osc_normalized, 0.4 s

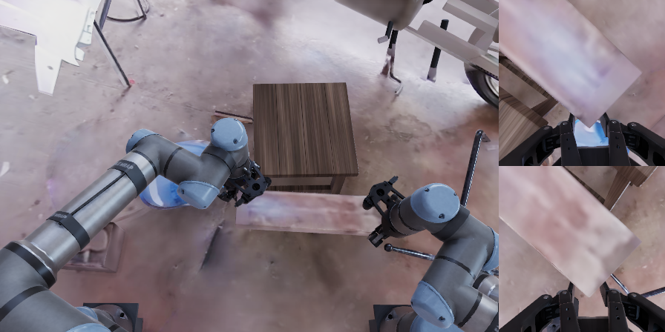R 253 -330 386, 6 5 -100, 65 -76 0, 42. L 365 43 386, -6 -5 -100, -65 76 0, 42. Camera 0 3 1381, 41 1 -91, 1 -100 -1

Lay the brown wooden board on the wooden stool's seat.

[0.529, -0.174, 0.203, 0.004, 0.004, 0.020, 0.93, 0.495, -0.169, 0.203, 0.005, 0.004, 0.025, 0.94]
